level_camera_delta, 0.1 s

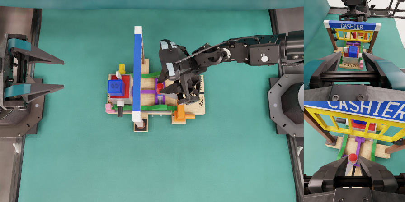R 26 558 166, -63 76 -15, -20 3 98, 18. L -207 425 154, 93 36 8, 8 0 -100, 49. Camera 673, 0 98 22, 100 0 0

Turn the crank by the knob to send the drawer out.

R500501495499499500482 L500500500500500500501
